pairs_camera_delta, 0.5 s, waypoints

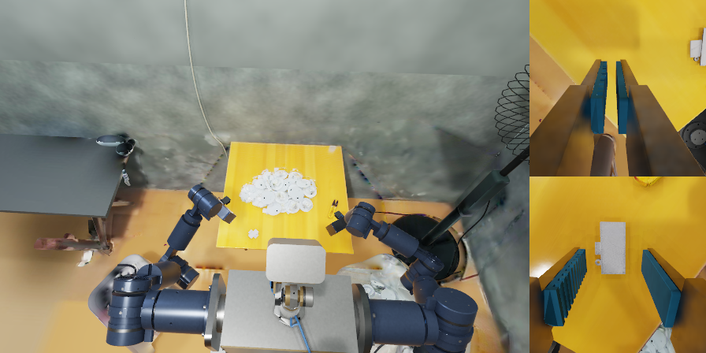R 316 225 1381, -13 36 92, 87 -41 28, 38. L -163 155 1360, 23 32 92, 72 58 -39, 6. Camera 1312, 0 -56 -83

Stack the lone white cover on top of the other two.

R: position x=-6 y=+10 z=+25 rotation rx=+0.1 ry=-0.6 rz=-0.8 grip=-1 | L: position x=+3 y=+2 z=+0 rotation rx=+0.1 ry=+0.1 rz=+0.0 grip=+1
